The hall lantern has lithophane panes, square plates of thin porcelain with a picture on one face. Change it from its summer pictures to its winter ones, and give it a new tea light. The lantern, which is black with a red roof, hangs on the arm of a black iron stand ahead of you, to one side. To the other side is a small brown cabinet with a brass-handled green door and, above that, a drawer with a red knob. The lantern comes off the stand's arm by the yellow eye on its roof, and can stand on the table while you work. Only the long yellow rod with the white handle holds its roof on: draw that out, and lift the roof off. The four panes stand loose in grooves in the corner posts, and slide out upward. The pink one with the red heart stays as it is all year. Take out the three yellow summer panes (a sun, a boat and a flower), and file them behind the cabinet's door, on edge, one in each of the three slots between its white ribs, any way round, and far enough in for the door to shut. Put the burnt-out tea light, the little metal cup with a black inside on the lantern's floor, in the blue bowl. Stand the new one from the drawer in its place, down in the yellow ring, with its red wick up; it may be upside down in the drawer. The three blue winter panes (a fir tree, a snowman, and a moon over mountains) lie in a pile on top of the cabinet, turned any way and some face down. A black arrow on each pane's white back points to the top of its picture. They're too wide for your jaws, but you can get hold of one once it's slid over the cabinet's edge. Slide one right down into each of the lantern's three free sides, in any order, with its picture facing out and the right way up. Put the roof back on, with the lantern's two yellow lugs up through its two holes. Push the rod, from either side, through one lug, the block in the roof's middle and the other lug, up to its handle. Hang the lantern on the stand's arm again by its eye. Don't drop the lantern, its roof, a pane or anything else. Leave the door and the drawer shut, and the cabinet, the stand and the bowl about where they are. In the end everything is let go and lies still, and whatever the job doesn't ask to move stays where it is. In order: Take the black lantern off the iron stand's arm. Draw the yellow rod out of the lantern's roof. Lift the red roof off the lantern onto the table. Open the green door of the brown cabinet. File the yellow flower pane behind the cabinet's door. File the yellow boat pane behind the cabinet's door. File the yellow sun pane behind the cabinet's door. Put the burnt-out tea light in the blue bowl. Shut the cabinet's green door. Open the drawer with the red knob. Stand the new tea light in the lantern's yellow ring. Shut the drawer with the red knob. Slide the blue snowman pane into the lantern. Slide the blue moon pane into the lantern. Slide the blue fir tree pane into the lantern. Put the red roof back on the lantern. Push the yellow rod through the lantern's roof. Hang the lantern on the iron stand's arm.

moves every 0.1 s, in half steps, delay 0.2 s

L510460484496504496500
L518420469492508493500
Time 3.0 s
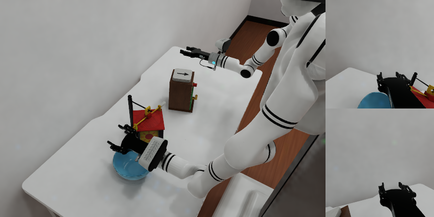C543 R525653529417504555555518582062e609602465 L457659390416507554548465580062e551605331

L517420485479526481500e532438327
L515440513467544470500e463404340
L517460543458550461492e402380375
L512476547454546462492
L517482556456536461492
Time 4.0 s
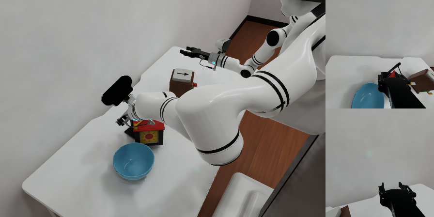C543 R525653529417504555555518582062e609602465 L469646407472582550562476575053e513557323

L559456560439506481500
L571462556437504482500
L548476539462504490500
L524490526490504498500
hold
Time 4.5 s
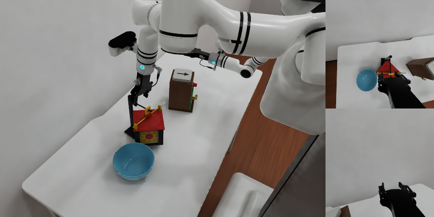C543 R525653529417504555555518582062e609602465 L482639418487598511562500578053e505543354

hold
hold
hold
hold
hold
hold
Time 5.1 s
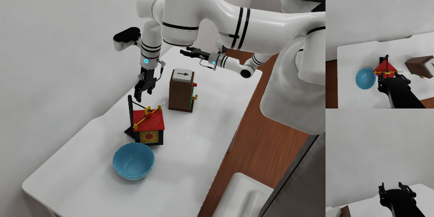C543 R525653529417504555555518582062e609602465 L482639418486598511562500578053e506544359

hold
L508530498499500498494
L517562498499500498494
L519570497499500498495
L516560501
L508548503
L503544501
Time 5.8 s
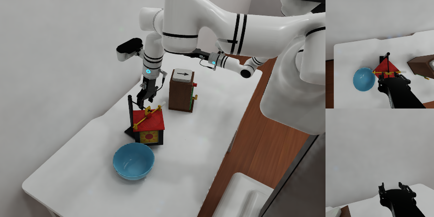C543 R525653529417504555555518582062e609602465 L484650418486598510562500578047e507548360

L499528503
L501516502
L499506503500502500460
L500502500500502500460
L500500500500500500465
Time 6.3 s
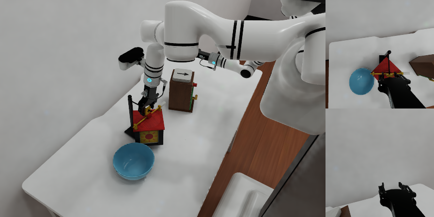C543 R525653529417504555555518582062e609602465 L484656418487599510562500578035e507553361

L501502497500500500475
L499502498500500500475
L499500498500500500475
hold
hold
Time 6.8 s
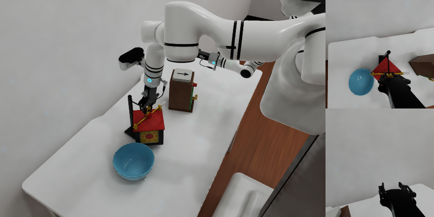C543 R525653529417504555555518582062e609602465 L484656418487598511563500578026e507553360

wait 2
L503496496
L504492496
L512490492
L515490490
L519492488
L520492490
L534494488
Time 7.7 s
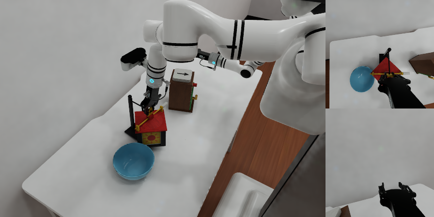C543 R525653529417504555555518582062e609602465 L487655415487599511562500578026e506551358

L544492489
L562492498
L572494505
L584498521500502500490
L590500533500498500490e512518541
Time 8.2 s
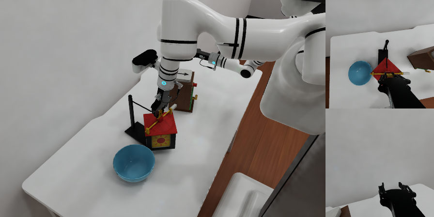C543 R525653529417504555555518582062e609602465 L500655412487599510561500579026e506549357

L598504545502498499490e518526554
L603506545502498499490
L602504543502498499490
L599504542502498499490
L596506539500496500490
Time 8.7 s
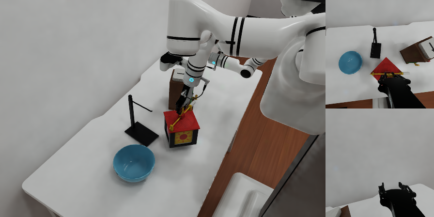C543 R525653529417504555555518582062e609602465 L523656420485599508554501584026e511554370

L594508540500496500490
L566518530
L540528518502500499490
L513528509
L506524508
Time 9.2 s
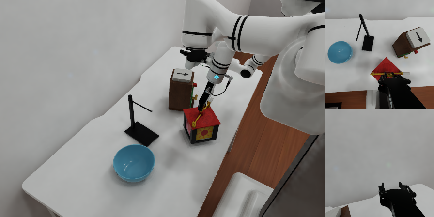C543 R525653529417504555555518582062e609602465 L538660426485599508551501586026e518558381

L503516505
L503510505e502520495
L504504504502500499519e502516495
L506502504502500499519
L504500504502500499516
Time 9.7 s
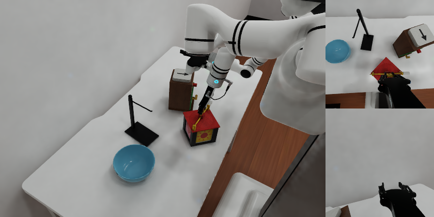C543 R525653529417504555555518582062e609602465 L538664426485599508551501586027e519561381

L506500504
L506500504
L506500504
L505500502
hold
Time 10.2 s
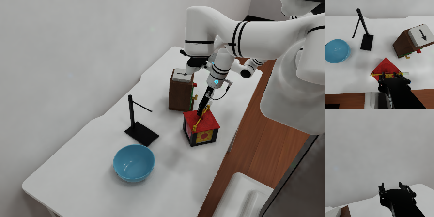C543 R525653529417504555555518582062e609599469 L538664427485598508551500586043e518560380

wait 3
R523522462515478477491 L491462496
R548544422531456455491 L482426491
R563540406530446445485e487410618 L447442457500500500500
R560530410524448445489 L424478419498500496500
R539508407514452444487 L416502394497498495500
R531500406506456441492 L417504396500498496500
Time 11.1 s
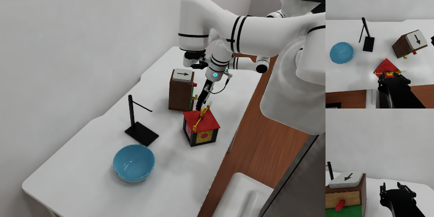C543 R535663509408528527523486596046e604586482 L532654419488599508552499585043e513555371

R518484402504456445491 L420502397501498497500
R515482396504452445495 L419500395504498498500
R511480387503446447495 L422500393
R505476386504440453500 L424500388503494501500
R515482383505430460500 L429498388504494503500
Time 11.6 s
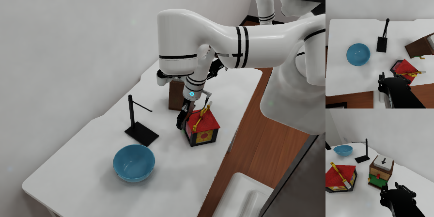C543 R544663482431572493472483595034e584557486 L514655395491599511554496584043e506549341

R527490384504424467500 L429498384504494504500
R538500387501420475500 L433496388505494506500
R541504390497418481500 L437496393505494506500
R527504437497450490500 L463498431
R507502479499482498500 L481500467499494503500e513498478
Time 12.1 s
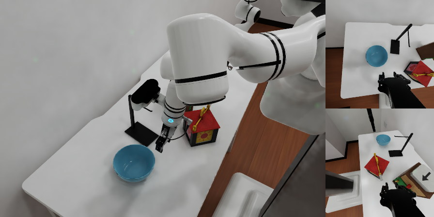C543 R552661451472586458416499554033e570540471 L497654369487598516553493584043e511541316

L498500496e504508494
L503502496
L503502496
hold
hold
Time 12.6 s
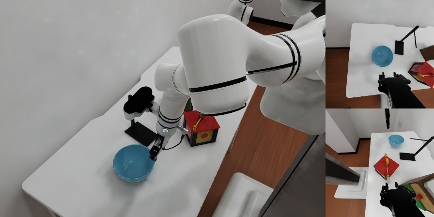C543 R552661450474586457414499551033e568541467 L496654367486598516552493585043e514539311

R497520486499498498494
R492538470499496498494
R491540469
R491534478
R493522490
R495512494
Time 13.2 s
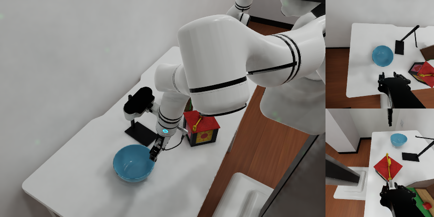C543 R550669445475587457413500549027e567546465 L496654366486598516552493585043e514539311

R497506499501502502473
R499502498501502502473
R504500498499502498485
R500500500499500498491
R500500500500498500491
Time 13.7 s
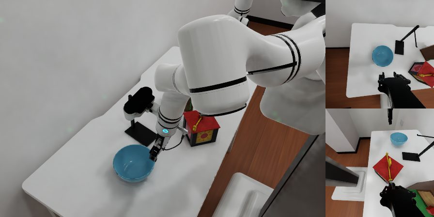C543 R549670445474587457414500550010e567548464 L496654367486598516552493585043e514539311

R500500500500500500491
hold
hold
hold
hold
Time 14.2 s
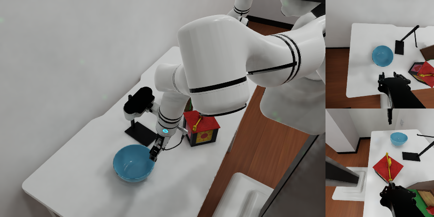C543 R549670445475587457413500550010e567548465 L496654367486598516552493585043e514539311

R505500511
R513500522
R523500542
R529500555
R532500560
R531500558
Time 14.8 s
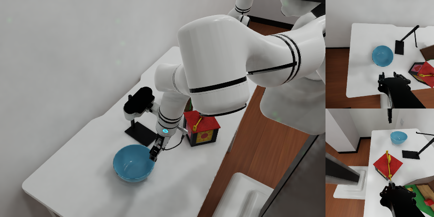C543 R555670453475587457413500550010e570549470 L496654367486598516552493585043e514539311

R531500558
R531500558
R531498558
R531498558
R531500558
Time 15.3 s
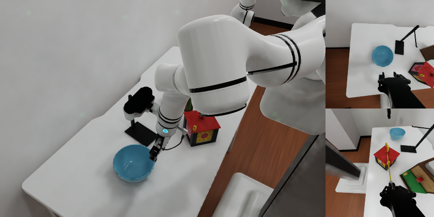C543 R562670466475587457413500549010e575552478 L496654367486598516552493585043e514539311

R533500557
R530500556
R530498556
R517498534
R506500513
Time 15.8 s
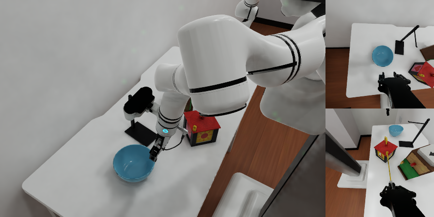C543 R570670479475587456413500550010e581555485 L496654367486598516552493585043e514539311

hold
hold
hold
R532526493
R564554486
R588570483498504496491
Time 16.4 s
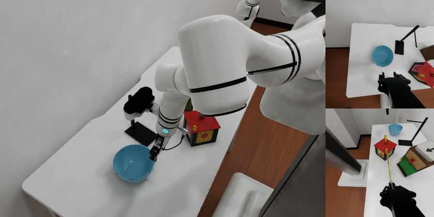C543 R574673480474586457413498549010e586560488 L496654367486598516552493585043e514539311

R581568482
R574568483
R572566482
R546558488
R524552495
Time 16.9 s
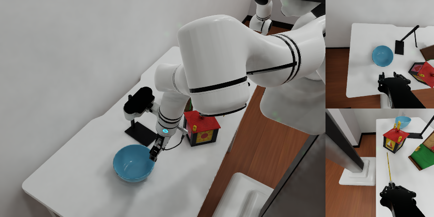C543 R592690477475586457414500550010e596572490 L496654367486598516552493585043e514539311

R504536500
R503524501502500499491
R500512500503500501521
R500504500501500502521
R502502499500500500517
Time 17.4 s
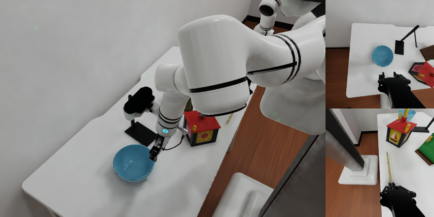C543 R593696477474587458414499551019e601579489 L496654367486598516552493585043e514539311

hold
hold
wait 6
R497474504 L528500547497502495500
R495448507 L557498592495502489500
R493436508 L572496623496506488500
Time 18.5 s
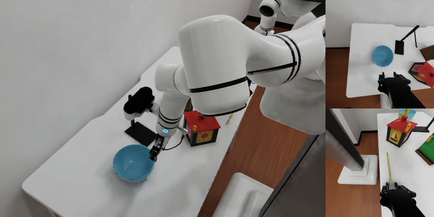C543 R594693476475587457414500550029e599576490 L499654371489598513550494586043e511542317

R498438501 L574498613496506491500
R500462500 L573498607496504496500
R496486504 L575498606495504498500
R497498504 L577498605496506500500
L579498604496504500500
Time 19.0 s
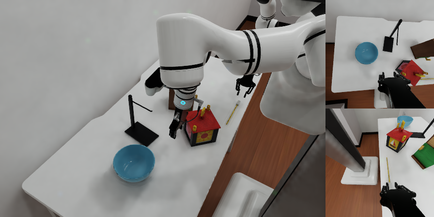C543 R593684476475587457414500550029e595568491 L515654394494599509550495586043e506549340

L581500600497502504500
L582500598499502507500
L580500594500502509500
L573500593501500511500
L546502555499502507500
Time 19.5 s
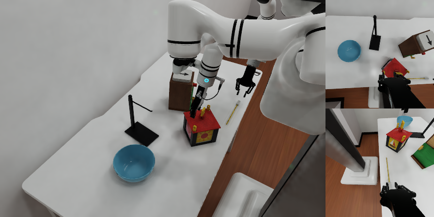C543 R593684477474587457414499551029e595568491 L535654421489599507549499587043e511554370

L521502519
hold
hold
hold
L500524500
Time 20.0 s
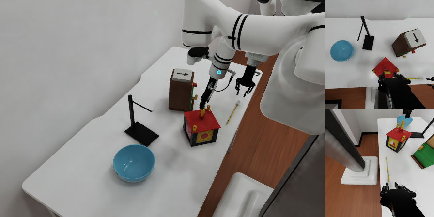C543 R593684477474587458414499551029e595568492 L539654425487599507550501586043e517557381

L502548499
L504552498
L504542500
L501526502
L501514502
L498506501502500499460
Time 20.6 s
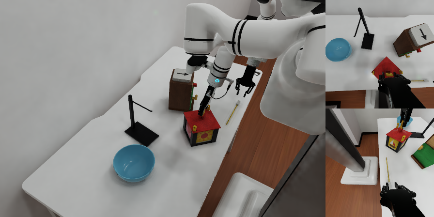C543 R593684477474587457414499551029e595568492 L539663425486599507550501586043e519561381

L498502501502500499460
L500500500500500500469
L500500500500500500475
L500500500500500500475
L500500500500500500475
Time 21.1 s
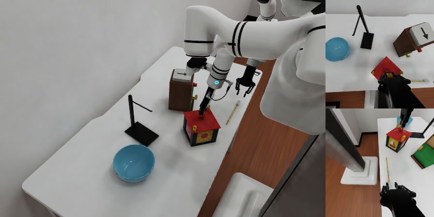C543 R593684477474587457414499551029e595568492 L539664425487599507550501586026e518561380

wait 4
L498488501
L496478502
L495458503
L494444501501500502490
L485446479501510502490
L476456456500520500490
L463480420498534501490
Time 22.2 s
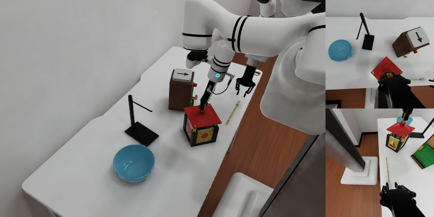C543 R593684477474587457414499551029e595568492 L538654423487599508555500584026e514555374

L454496400500546500490
L454504382497550499490
L452502385499546498490
L456516390502544499490e482490352
L459530391502544499490e500502352
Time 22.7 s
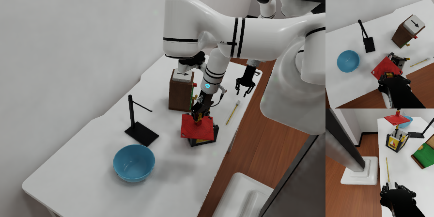C543 R593684477474587457414499551029e595568492 L528653398492599512586501551026e506551351

L477568413499532498490
L487594442501518497490
L495608467501516497490e524588450
L496610473502512499490e532596457
L501596484
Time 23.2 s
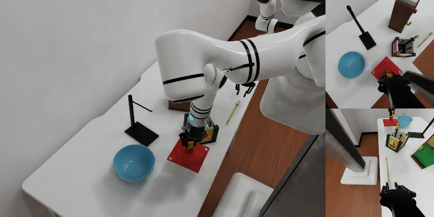C543 R593684477474587457414499551029e595568492 L522673382495599514597501526026e508558330

L504576491501500497490
L500542504
L498522501e524540481
L496508502501500502519e521532479
L504508494497496499519
